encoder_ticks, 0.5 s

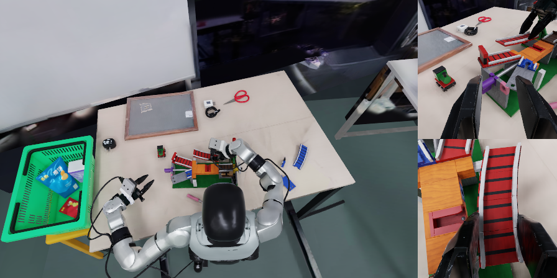R joints -68 -25 45 19 30 49 48, 347 40 101, 14 68 -72, 97 -22 -2, 35. L joints 38 59 42 0 -60 2 -70, 210 291 175, 74 -65 -17, -66 -75 0, 29. Camera -153 31 1095, 51 2 -86, -1 -100 -2
1272,1764,2557,2267,2385,2601,2592,35,2477,2722,2530,2047,1367,2065,1255,29

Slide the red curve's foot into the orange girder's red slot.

1284,1763,2555,2221,2383,2618,2558,0,2477,2722,2530,2047,1367,2065,1255,30
